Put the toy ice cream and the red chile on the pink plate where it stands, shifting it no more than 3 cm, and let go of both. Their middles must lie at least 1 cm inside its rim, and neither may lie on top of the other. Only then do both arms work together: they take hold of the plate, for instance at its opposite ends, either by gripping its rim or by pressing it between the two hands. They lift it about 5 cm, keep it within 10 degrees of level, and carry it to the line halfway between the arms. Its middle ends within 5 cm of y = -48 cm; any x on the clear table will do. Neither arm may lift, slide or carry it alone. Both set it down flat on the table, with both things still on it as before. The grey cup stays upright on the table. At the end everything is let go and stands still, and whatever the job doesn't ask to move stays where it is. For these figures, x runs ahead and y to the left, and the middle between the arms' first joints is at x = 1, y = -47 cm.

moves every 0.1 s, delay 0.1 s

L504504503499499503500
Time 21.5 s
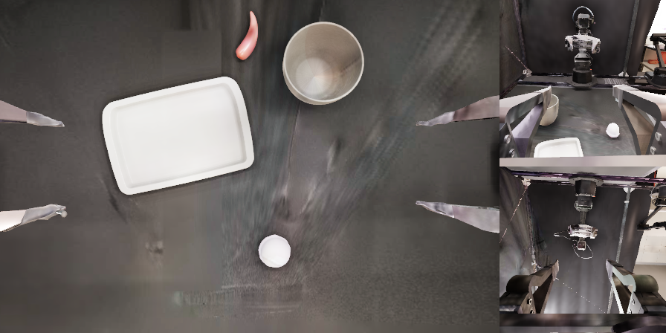C589 R538611250400505502498505400069 L459608251600503497503504600068

L507508506498498505500
L513516512496496510500
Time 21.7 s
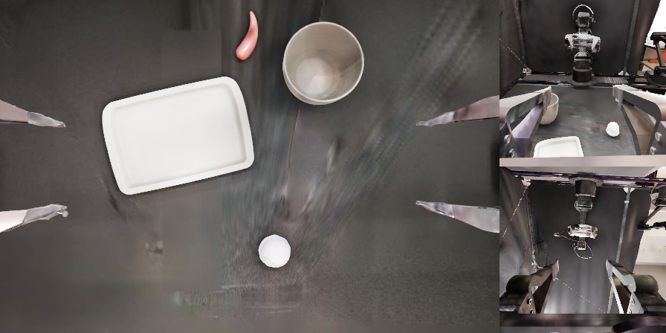C589 R538611250400505502498505400069 L459609251600505497503505600068

L517519517495494513500
L520524522493492516500
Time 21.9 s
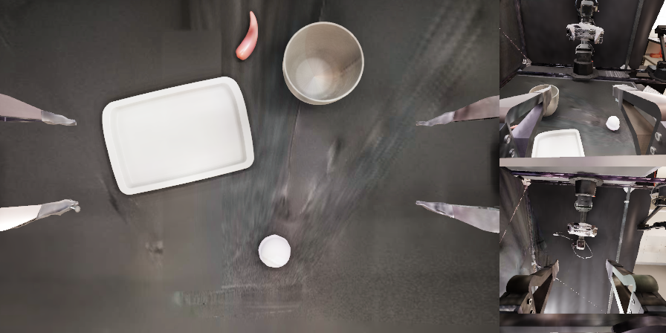C589 R538611250400505502498505400069 L461613253599512499500508600068

L521527523493492517500
L515516517495494512500
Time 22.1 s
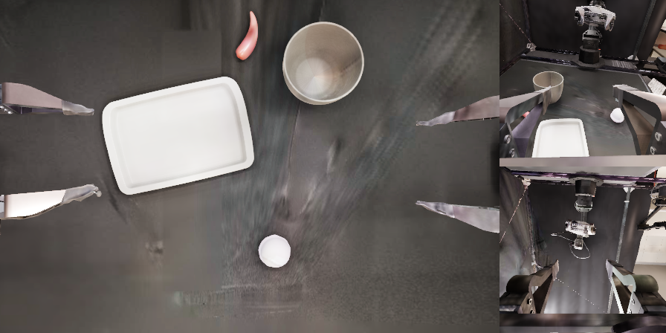C589 R538611250400505502498505400069 L464618256598522502495512599068

L516516517495494511500
L519519519494493513500
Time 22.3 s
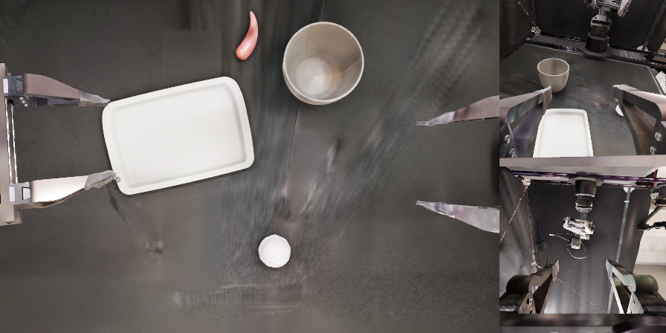C589 R538611250400505502498505400069 L467622259595530505490515598068

L515514516495494510500
L515515517495493511494
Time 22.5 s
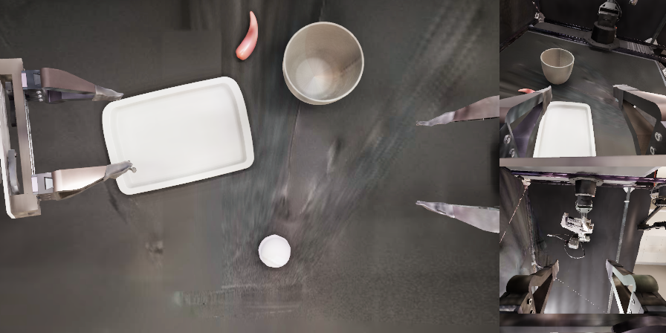C589 R538611250400505502498505400069 L470626261592539507485517597068

L519518520494492512494
L516514518495493509500
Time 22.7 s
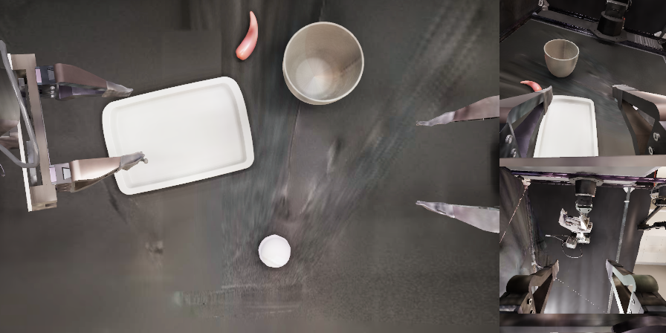C589 R538611250400505502498505400069 L472630263589546509480519596065

L516515518496492510500
L519518520496490511500
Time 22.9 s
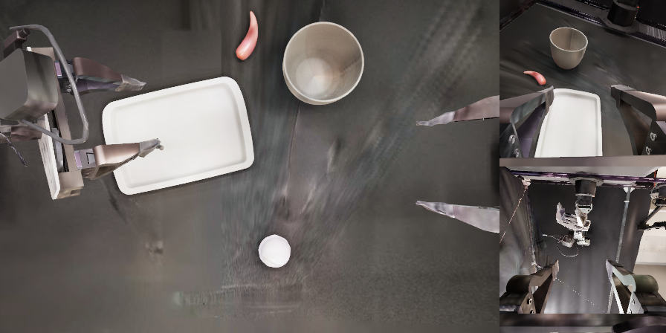C589 R538611250400505502498505400069 L474634266584552511475521594063

L517514518498492509500
L517514520500492509500
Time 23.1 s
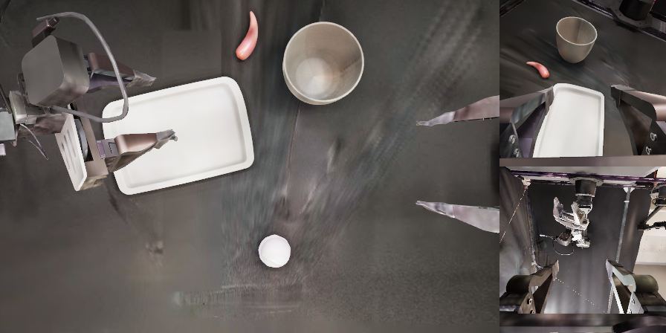C589 R538611250400505502498505400069 L477638269579559514467523592063

L520517522499490510500
L518514520499491509500
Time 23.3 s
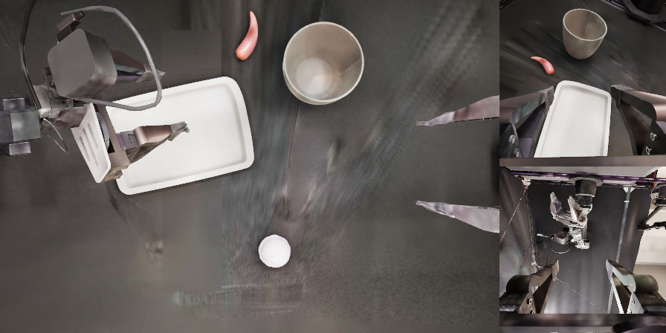C589 R538611250400505502498505400069 L480642271574565517461521590063

L519515521500491509494
L521517523500489508494
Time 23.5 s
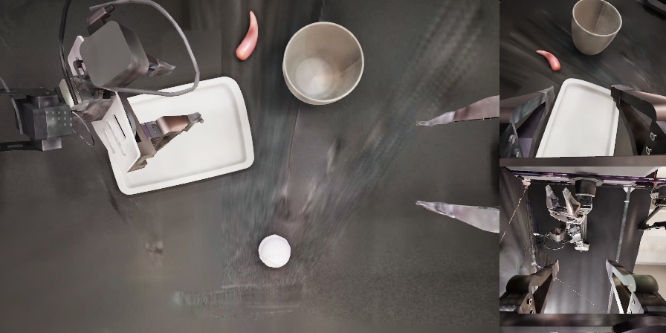C589 R538611250400505502498505400069 L483647274568570520455519587062

L520516522501489508500
L521516523502490507500
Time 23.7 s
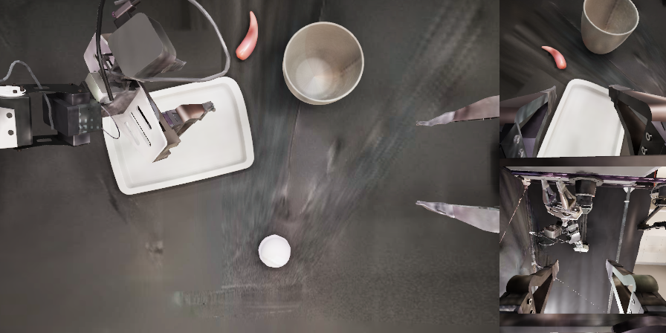C589 R538611250400505502498505400069 L486652277562575524448517584058

L523517524503489507500
L522518523503488506500
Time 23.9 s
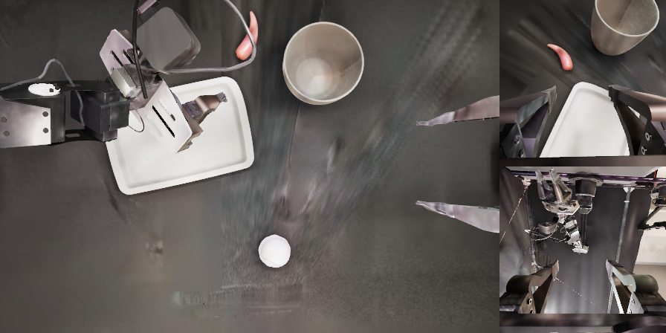C589 R538611250400505502498505400069 L489656281556578528442513580057

L519515522504489504500
L517510518504491503500
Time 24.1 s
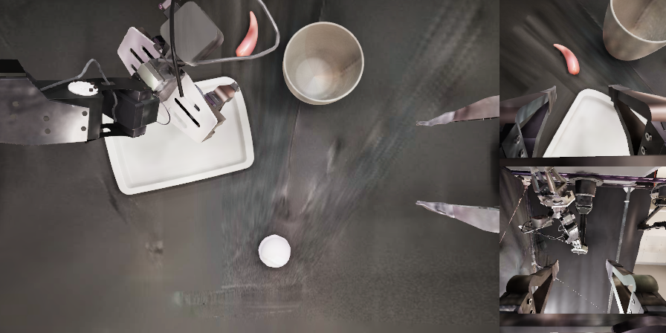C589 R538611250400505502498505400069 L492661285549580533435509575057

L515506515504493502500
L513503512504495501500
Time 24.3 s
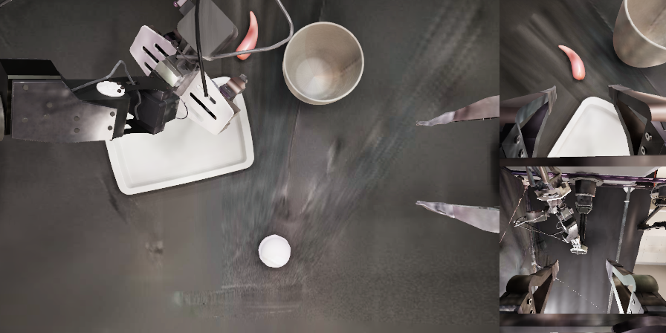C589 R538611250400505502498505400069 L494665287545581537431505572057

L512500509503496500500
L511497507502497499500
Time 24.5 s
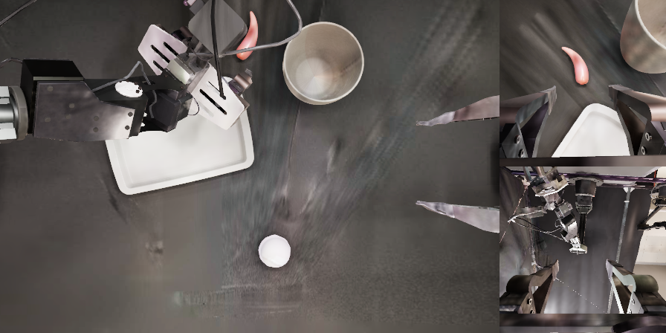C589 R538611250400505502498505400069 L495668289542582540428502569057

L510495506502497498495
L510494505502497498495
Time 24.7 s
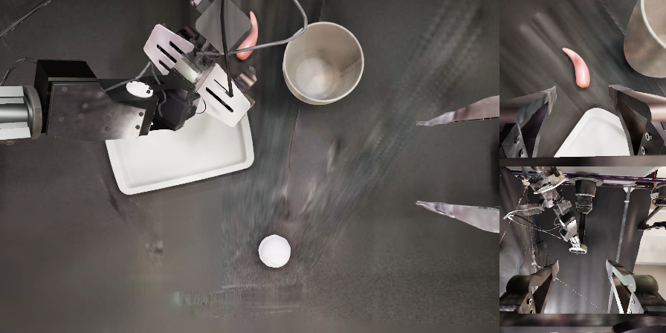C589 R538611250400505502498505400069 L496669290540582541427501568056

L509494505503497498500
L509494505503498498500
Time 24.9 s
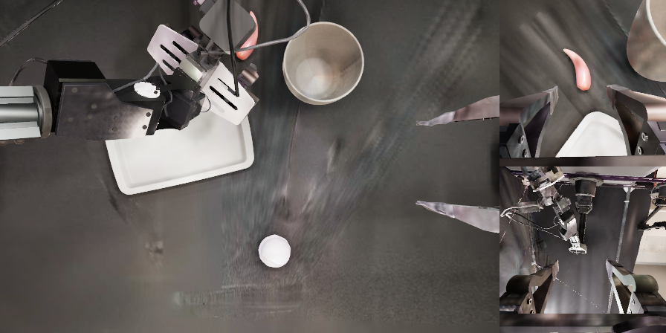C589 R538611250400505502498505400069 L497670291539582543425500566053

L509493503502499498500
L508491502
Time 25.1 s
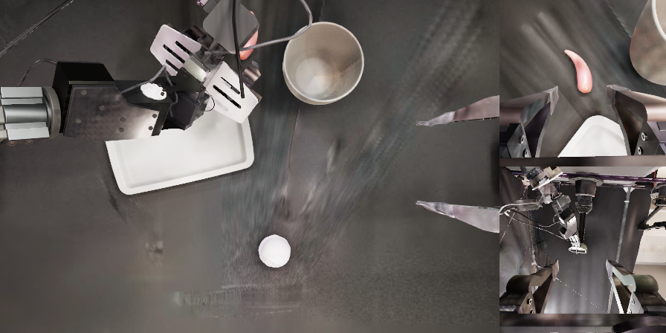C589 R538611250400505502498505400069 L497672292537581544424499565053

L506489501
L506487501501500497500
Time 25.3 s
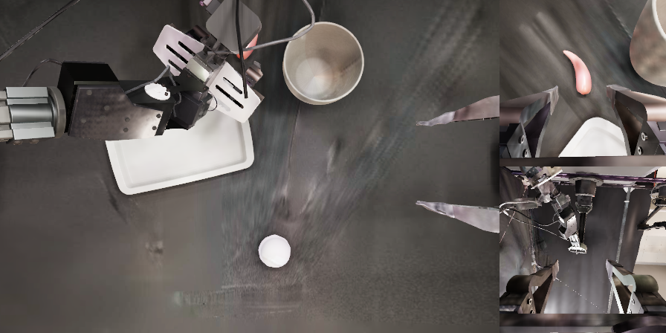C589 R538611250400505502498505400069 L498672292537581544424499565053

L506487501501500497500
L506488501501500497500
L505487501501500497500
L505487501501500497500
L505487500501500497500
L505487501501500497500
L505487500501500497500
L505487500501500497500
L506487500501500497500
L506487500501500497500
R498502497498499498500 L509493504501500497500
R495504494495498495500 L511500506501500497500
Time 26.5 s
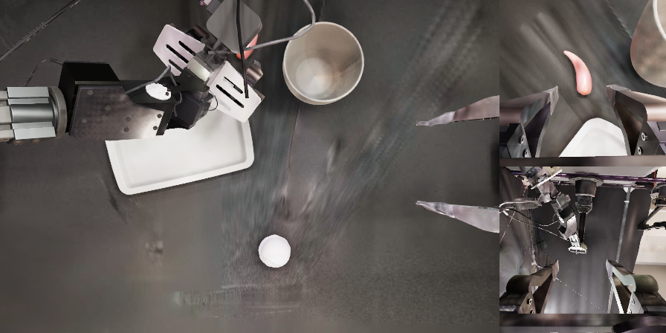C589 R538611250400505502498505400069 L498672293537581545424499565053

R492509489492497492500 L513501509501500497500
R490509486489496490500 L513499510501500497500
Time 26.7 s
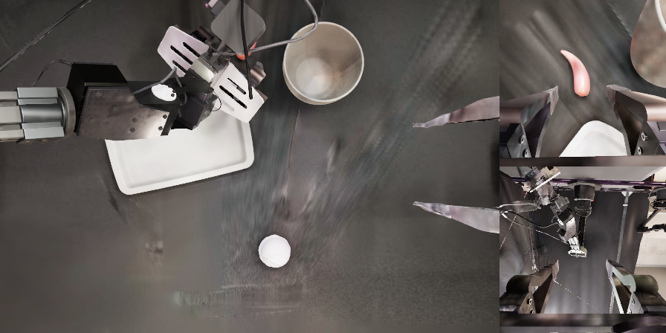C589 R538613250400510502498502400069 L499675293537582545425498566053

R488511482487496487500 L511497512501499497500
R487512481486496485500 L510495513501499496500
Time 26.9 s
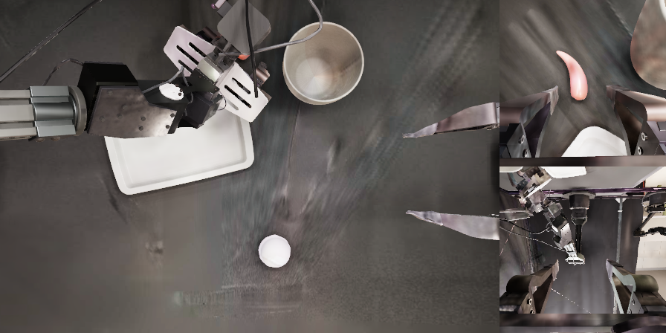C589 R536616247401517499500495400069 L501677293537582544425498566053

R486513479486497484500 L507494510501499496460
R486513478486498483500 L506493507501499497460
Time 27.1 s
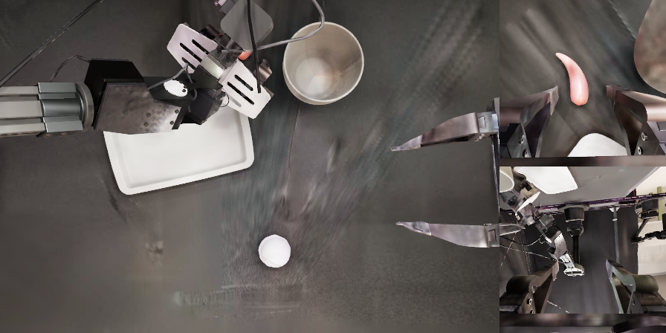C589 R534620244404527495501487401069 L501678295537581545425498566046

R485514478487500483500 L505491505501499497461
R485514478488501482500 L504489505501499497479
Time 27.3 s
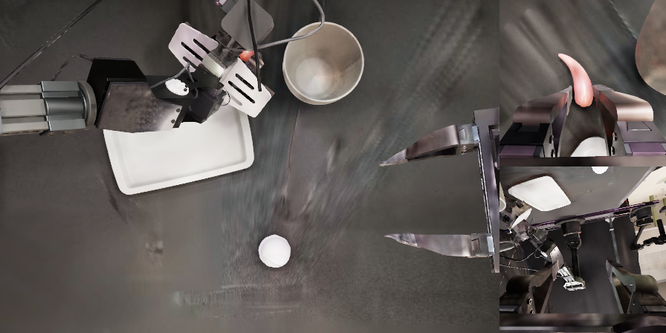C589 R533623241407537492500478403069 L502679295537581545425499566020

R485514478491501482500 L503490505501499497481
R485514478493502482500 L503490505501499498481
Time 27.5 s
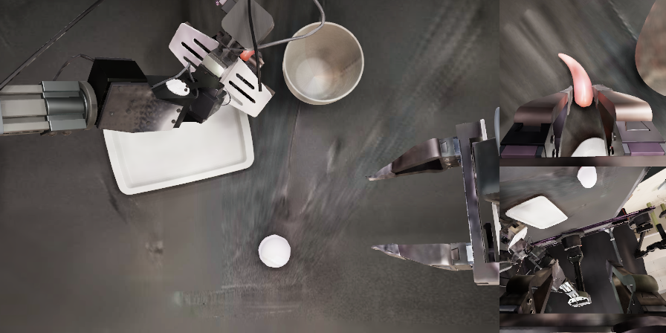C589 R530627237413547490495470405069 L502679295538581545425499566020

R485513477493504482500 L504478504501497498481
R485513477494505482500 L505466505500495498490
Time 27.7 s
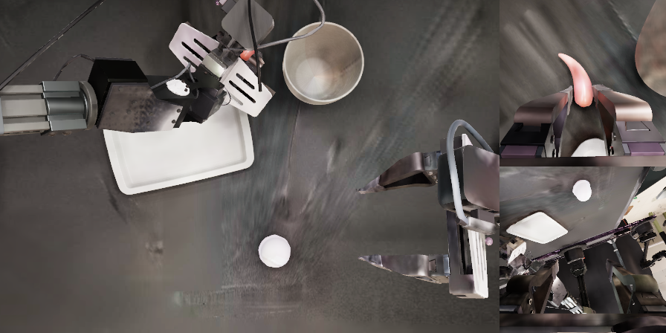C589 R528631234419557489488466407069 L502679295537581545424499565020

R485512477495506484500 L502454500501490497490
R485511479496507485500 L499444495501485495490
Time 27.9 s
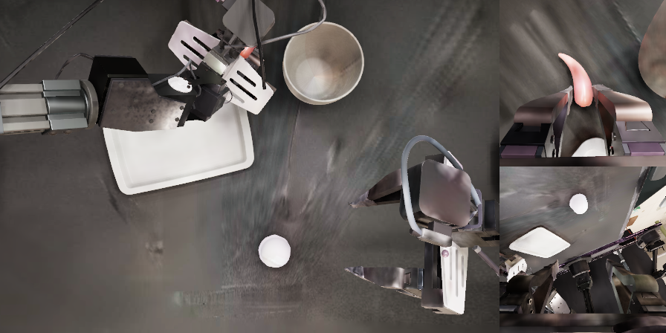C589 R527636230426567490480465409069 L501677296534582546422497562020

R488506483498505490500 L499450492501488495490
R488505484499505491500 L492460483501488495490
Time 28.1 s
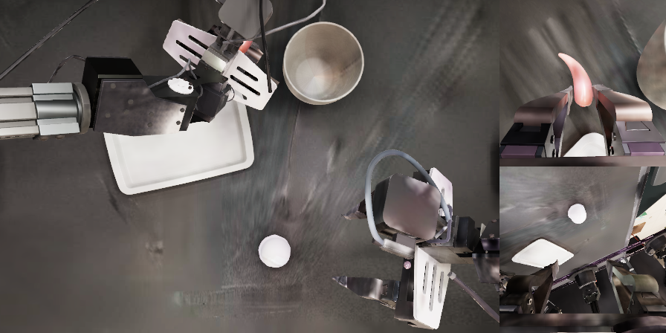C589 R525639227433574492472465410069 L500670295530582550417497555020

R487504483499507490500 L483468478501486496490
R488505482499507490500 L480472475501487496490
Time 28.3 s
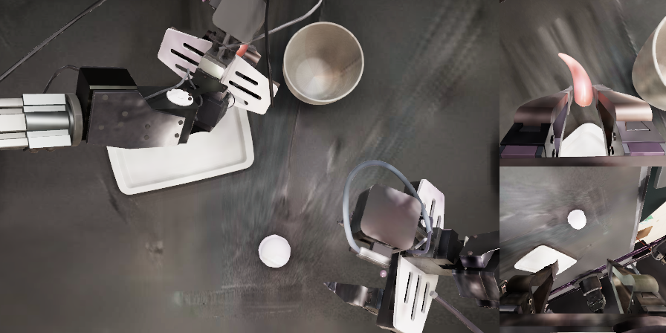C589 R523642225438578494466467412069 L498666293526581552412498548020

R488504483500508492500 L477479473501488497490
R488505483501509492500 L474484472501488497490
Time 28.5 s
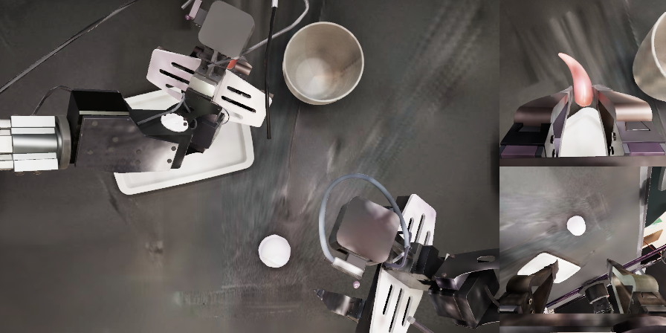C589 R522644222444583497459469414069 L494664288523581554409498541020

R487505482502509492500 L473487470501488498490
R488505483502509493500 L473488468501488498490
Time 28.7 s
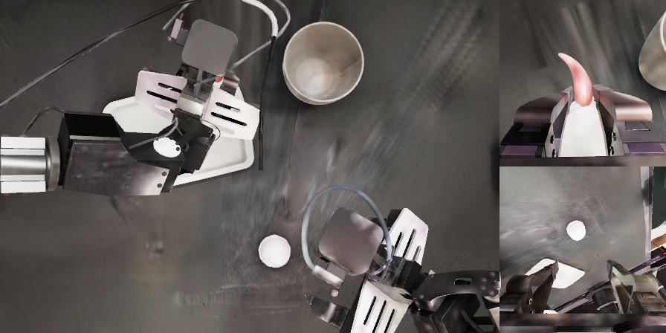C589 R520647220449586501452473417069 L490663283518581556406498533020

R489506484503510494500 L472489468501488498490
R489506485503511495500 L472489469501488498490
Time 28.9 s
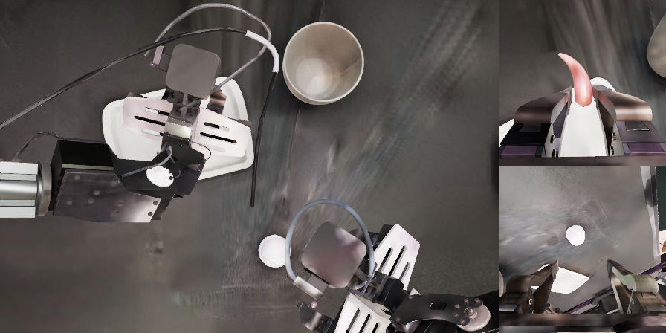C589 R519649217455589506445477420069 L485663277514580558403498526020

R490506486504511495500 L471490469501487498490
R491506488505512496500 L471491469501487498490
